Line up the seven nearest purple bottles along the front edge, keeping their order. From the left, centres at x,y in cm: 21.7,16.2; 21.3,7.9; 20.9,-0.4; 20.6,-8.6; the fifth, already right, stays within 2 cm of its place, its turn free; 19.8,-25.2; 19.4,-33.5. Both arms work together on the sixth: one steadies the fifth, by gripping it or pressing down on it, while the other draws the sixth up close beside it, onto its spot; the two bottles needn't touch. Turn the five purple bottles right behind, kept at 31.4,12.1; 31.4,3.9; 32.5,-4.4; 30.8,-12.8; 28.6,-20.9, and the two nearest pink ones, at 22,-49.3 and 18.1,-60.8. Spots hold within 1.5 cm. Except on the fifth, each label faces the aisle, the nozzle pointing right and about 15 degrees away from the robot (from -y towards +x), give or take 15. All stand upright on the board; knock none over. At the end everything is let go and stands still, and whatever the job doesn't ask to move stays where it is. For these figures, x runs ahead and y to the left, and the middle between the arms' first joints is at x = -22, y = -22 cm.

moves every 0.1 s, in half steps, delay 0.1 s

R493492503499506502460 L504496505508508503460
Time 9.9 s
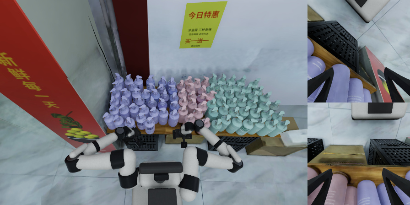C557 R550796360500600497400500500089e610736303 L458796358499600497429497430089e401707299

R487486501496512502460 L507492512516516505460
R472460506492526502473e502462520 L516484520530538517473
R460442510490538501493e499452528 L522480526540556526493
R446416525490554501500 L535474531550566525500e510482499
R438404534490566501500 L534472536556570524500e510474492
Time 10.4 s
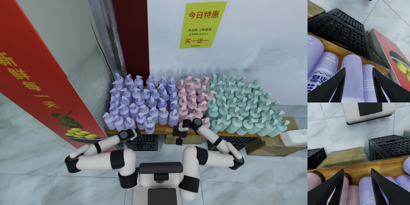C557 R544788363497600492403499524047e610731307 L460793362488597523411500454047e402707298

R423404543495574504500e476474553 L535462546565572518500
R420408551499578502500e468452565 L532456554568572508500
R432420580510582492500 L534470529560572498500
R438430601517586485500 L528474530561570494500
R451458611517586473500 L526478531560566484500
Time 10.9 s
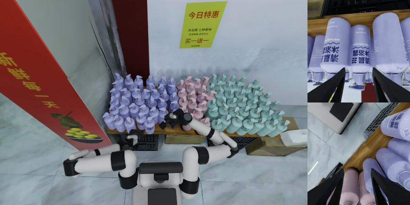C557 R529769374492599493437500577048e603724319 L471784372510570570401501513047e403703293

R458470618518582464500 L527480529557568477500e506516525
R465482618514572459500 L527480524549566472500e509532546
R468488610508562458500 L536470530547566471500
R469498578502546468500 L535462531536546473500
R472500556499534476500e351464526 L520492510518528483500
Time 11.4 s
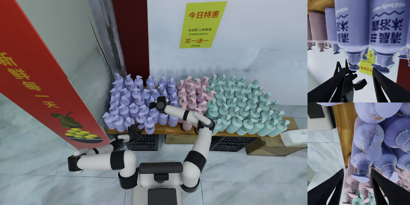C557 R523766405524597499509499600048e567702343 L477777380567522571427499568047e403709299

R478502531497520486500 L513506494505514492500
R485502519499512490500 L502500504504504498500e511496519
R494502506498504496500 L502494501e509488515
L501492506
L500486512
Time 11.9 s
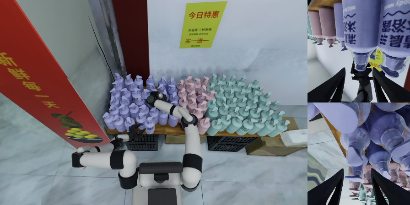C557 R519766411532594494523498597048e547698347 L480779378575516565435500576047e405713304

R502504497 L497492508
R502504497 L498496503
Re492494497
Re492494497
R502498504
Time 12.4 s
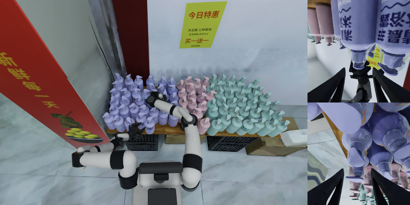C557 R519767410532594493523499597048e547698346 L480777380574515565434499575047e405713304

R498498503
hold
hold
hold
hold
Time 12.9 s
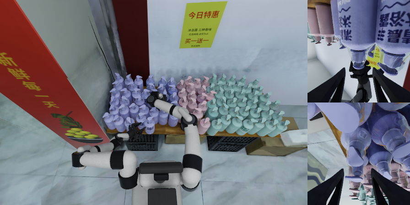C557 R519767411532594493523499597048e547697346 L480777380574515565434499575047e405713304

hold
hold
L509502508
L521504516
L532506528
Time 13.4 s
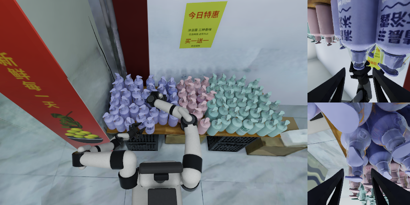C557 R519767411532594493523499597048e546697346 L481777381575514565434500575047e405713305

Re483484494 L537508535
R500520496e483492496 L537506538e525506547
R499534494 L536508533e529502547
R499552494 L531500527
R496566491 L526492526
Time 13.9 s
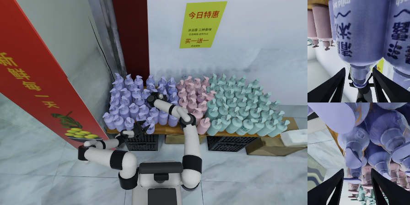C557 R520770412533594495523497597048e545696346 L489781387575516565434500575047e409716313

R497552493e485520505 L514496519
R499532494e483506501 L509502513e516490520
R501512498500500500474 L502502508500500500474e514488516
R499500502501500498474 L502496504502500501474
R497500501500500500484 L504492505501500498485
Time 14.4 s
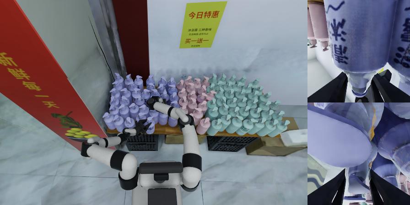C557 R520779410533594493523499597036e543700347 L491781390574515565434500575035e412716317

R497500501500500500491 L503496502500500500490
R498500499500500500491 L504496500500500500491
R497500501500500500491 L502496501500500500491
R498490499 L502498501
R498482499
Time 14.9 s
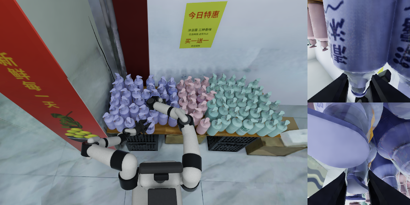C557 R520779410533594493523499597032e543700347 L491780390574515565434500575032e412715317

R500476500500490500490
R504472500502480501490
R503476495503456502490 Le515486514
R508482495504438500490 Le517484518
R508486488503422499490e570454471 L503496502
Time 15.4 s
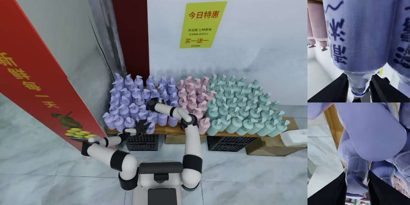C557 R518778407534594499499501600032e549696345 L491780390574516565434500575032e413715318

R505484489504412500490
R506478494509408501490
R508476495509408501490
R506478494507408500490 Le518484516
R502478497506410502490 Le518484516
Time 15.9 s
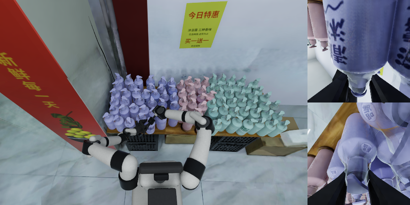C557 R515779401524595521430502572032e563687338 L492780390574515565434500575032e414714319

R497478498506410502490e550490470 L502496501
R495480497506408502490e543498477
R496484495505410503490
R490488489502408504490
R490484494502408504490 Le514488511
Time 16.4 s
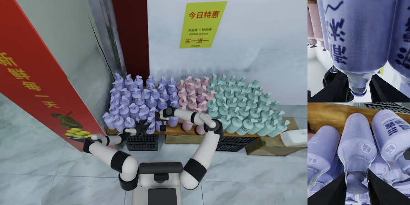C557 R512778394495595531401501484032e573685332 L492780390575515565434500575032e416712321

R493480500505410503490 Le516488512
R491482499505420503490e519524507 L502496501
R490488494502428504490e521530508
R493496496501450506490
R494502494500470504490
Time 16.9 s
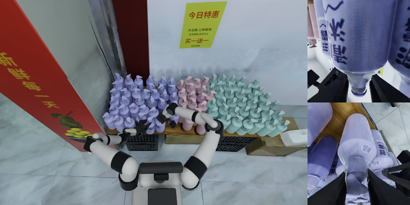C557 R511777391475595521437500422032e575689334 L492780390574515565434500575032e417711322

R494500501502486504490
R495498508503496502490
R493498507
R496500507
R494500506e511514502 Le507496507
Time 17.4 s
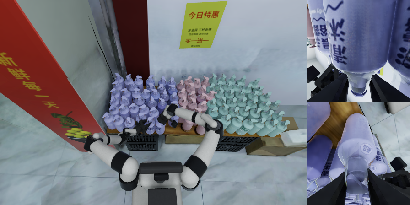C557 R511779390472595517445499416032e576691334 L492780390574515565434500575032e418710323

R496500507e511516502 Le507496507
R496498510 L502496504
hold
R501498506
R501496506
R501496506
R501498506
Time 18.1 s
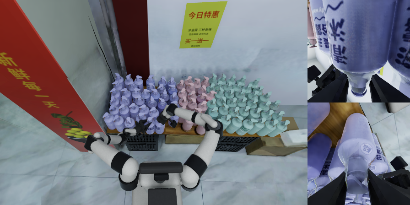C557 R510779390472594517446499416032e576693335 L492780390574515565434500575032e419710323

R501498506
R502498504
R501498503
hold
hold
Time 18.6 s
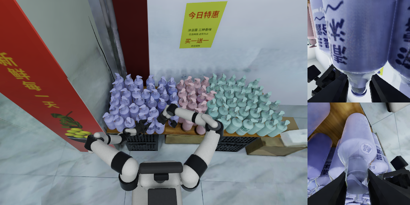C557 R510779391471594518445499416032e577693335 L492780390574515565434501575032e419710323

hold
R500500500502500501518
R500500500502500501518
R501500498500500500514
R502504494
R502504494
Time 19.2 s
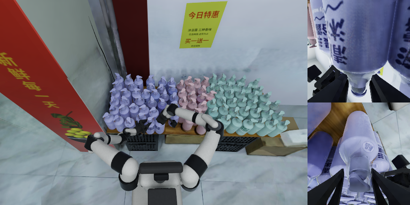C557 R510779391471594519445500416047e577693335 L492780390574515565434501575032e419710323

R500504496
hold
R501502498498508499505
R501502498497516498505
R504502498493536496514
R505500503493554493512
R511496505491574492515
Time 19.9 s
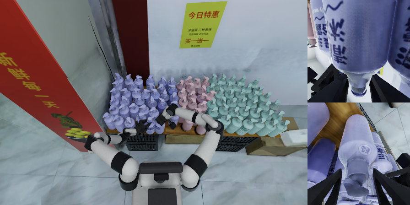C557 R511780390477595521431499428058e577693335 L492780390574515565434501575032e419710323

R515496507489586491510
R514498500488592492509e506496494
R516504494484594495505e512506496
R511506483483594501500
R511506483483594501500
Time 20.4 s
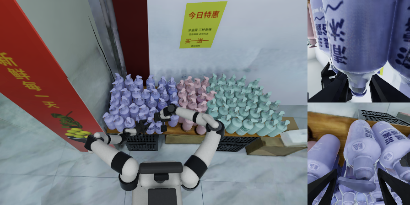C557 R513779392499598520400499499071e577691334 L492780390574515565434501575032e419710323

R506506480483594504500
R500506481484594506500
R492506486485594509500e504526512
R488506490485594512500e500536519
R481506493488594516494
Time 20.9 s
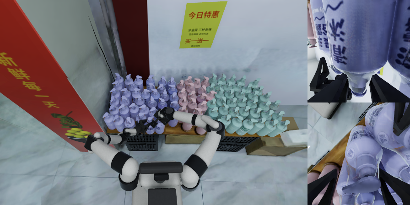C557 R515779389504600506435498576072e578693334 L492780390574515565434501575032e419710323

R483510496490592515494
R481508500495578516486
R484508499497566512490
R491508499497546508487
R490508496498528506493
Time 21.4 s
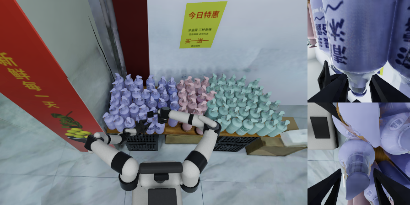C557 R513780390494600503501497600055e577702339 L492780390574515565434501575032e419710323

R492506495498512503500
R493504496
R495504497
R495502497
R496502495
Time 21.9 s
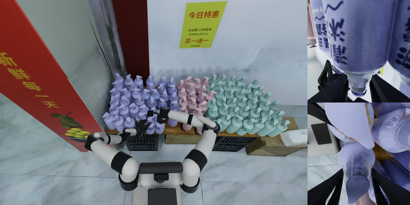C557 R512780390492600503510498599049e577706340 L492780390574515565434501575032e419710323

R498502496
hold
hold
R496500502
R493500507
R493500507500500500473
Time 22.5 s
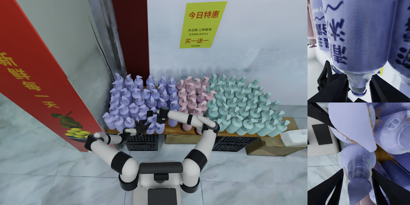C557 R511780390492600503509498600049e577706340 L492780390574515565434501575032e419710323

R498500506502500501473
R501498503502498501484
R502498504500500500490
R502500504500500500491
R501498503500500500491
R502490501
R502482501
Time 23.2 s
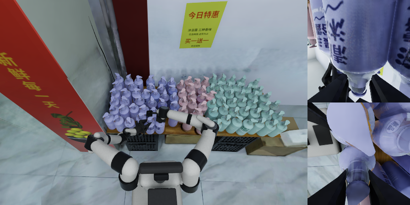C557 R511781390492600502510499600032e576706341 L492780390574515565434501575032e419710323

R501478503500490500490
R500474507503482499490
R503476514504460500490
R505478522509444501490
R508480521507438500490
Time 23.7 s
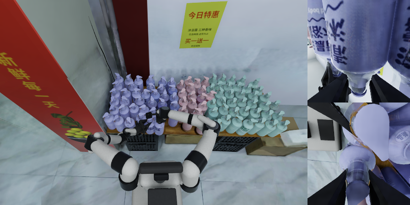C557 R509780388491600497493503600032e576703340 L492780390574515565434501575032e419710323

R505480522507436500490
R504484519507454500490
R505490518507474500490
R505496515506488499490
R503498514
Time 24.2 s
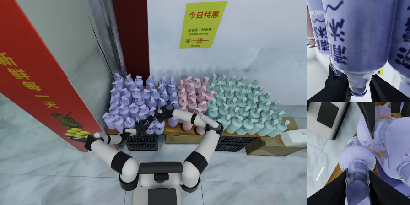C557 R510780389492600494450501586032e579699337 L492780390574515565434501575032e419710323

R501500513
R498498511
R501500510
R501502510
R501500510
R500498512
R500498512
R500498512
R500498512
R501498510
R501498506
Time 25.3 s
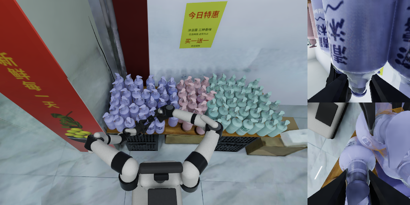C557 R511781391493600496449500586032e579700337 L492780390574515565434501575032e419710323

hold
hold
R501500503500500500518 L500500500500500500518
R501500503500500500518 L500500500500500500518
R500500500500502500514 L501500498500500500513
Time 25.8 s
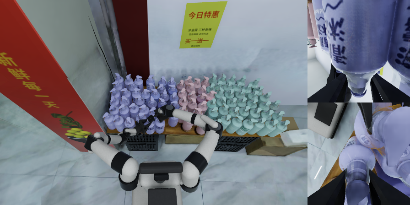C557 R511781392493600497449499586040e579700337 L492780390574515565434500575041e419710323

R498502492
R498502492
R499502494
R500502496
R500484496 L484500488
R498468496 L469498473
R499448497 L451492457
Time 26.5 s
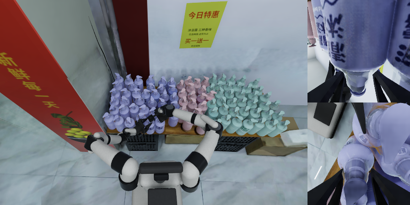C557 R510780391493600496449499586047e579699337 L491779390574514566434500575048e418709322

R504432505 L440494445
R518442505 L459482453497502505500
R529460502 L479474465492502509500
R563480498502500497500 L512454481482502521500
R588488497503500492500 L528442489473498531500
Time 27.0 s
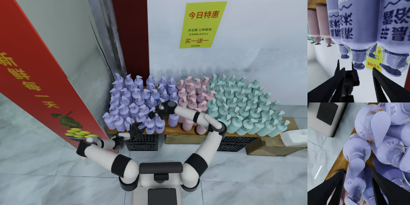C557 R513768392493600497449499586047e581693333 L482776380573522565434501575048e414700313

R617488499505502492500 L534424514468498539500e508410436
R636492499506502490500e561488434 L529426533461498546500e520422458
R643494499506502490500e558492431 L508446576459498545500
R643498496505504489500 L496476599457500546500
R639500494505504489500 L484506618461500542500
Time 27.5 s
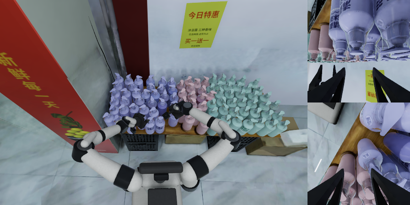C557 R541765391499600502448498586047e593689319 L486762390554566552431499572048e420682308

R639500494505502489500 L486522607464502534500
R641504495505502489500 L486528593471500527500
R645504500506504490500 L488536575474500522500e554560587
R645508495506504490500 L497530546483502513500e509572560
R643512491504502490500 L497526527487500506500
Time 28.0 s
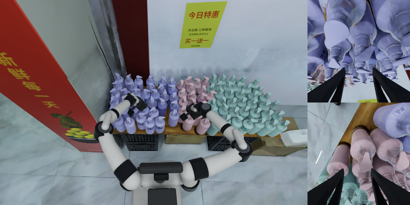C557 R573764391508599508448498585047e600687306 L481763417533588535430497572048e436687330

R624510491504502490500e520510468 L489530498489500502500
R609510493503504492500e518512476 L488528490493498500500
R574510492 L491520487
R550510492499500497500 L497506493
R525508494 L499504494
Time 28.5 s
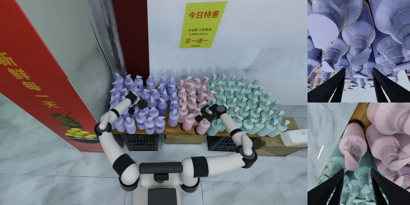C557 R597767389514599509448499586047e603688300 L480767419532590531430500572048e433697335

R514500500 L499504494
R507498500 L498502496
R507498500
R507500500
R507500500
R506500499
R506500499
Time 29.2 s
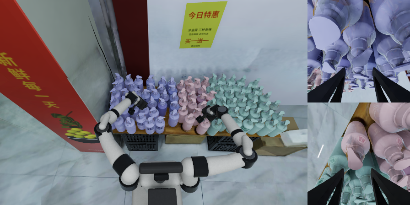C557 R599767389514599509448499585047e603689300 L480767418532590530430500572048e433697335

hold
hold
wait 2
R500520500 L501518503
R501542498 L502534504
R499558497 L502544504
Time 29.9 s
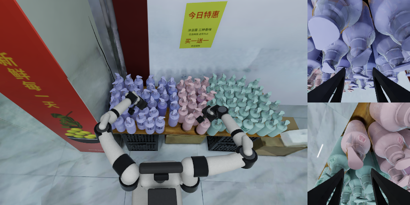C557 R600769390515598511448498585047e604689300 L480768418531590531430500572048e433698335

R499564497 L501552503
R495552497 L499542502
R492534497 L500528504
R494514501500500500475 L501512506500500500474
R496506502500500500475 L501504506500500500474
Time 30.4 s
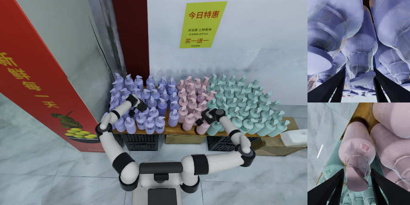C557 R601778389514598510448499586047e604692302 L480776418531590530430500572048e432701336

R496506500500500500484 L501502503500500500485
R496506500500500500491 L500502504502500501492
R496504500500500500491 L500502504503500499492
R496504500500500500491 L501502503500500500492
R496496500 L501494503
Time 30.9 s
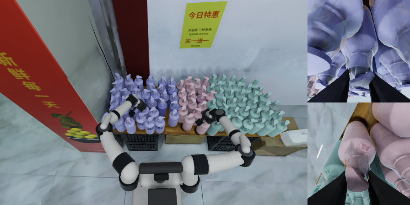C557 R601779389515598511448498586032e604692302 L480776418531590530430500572030e433702336

R497488498 L499486502
R498482499500488500490 L499480502502492501490
R499480497498474499490 L499480502500484500490
R499482502500444500490 L501482503500466500490e482502491
R503486507502424501490 L498484503501450498490e476504489
